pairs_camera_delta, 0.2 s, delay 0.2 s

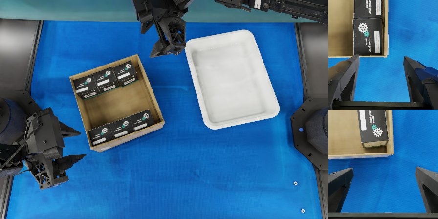R -39 -179 617, -54 35 77, -31 -93 21, 70. L -201 84 551, 54 3 84, 33 91 -24, 48. Camera 687, -1 -28 -96

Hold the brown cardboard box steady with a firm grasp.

R: position x=-1 y=+22 z=-4 rotation rx=-5.0 ry=-0.8 rz=-1.8 grip=-1 | L: position x=+0 y=+1 z=-10 rotation rx=-0.3 ry=+0.3 rz=+0.1 grip=+2
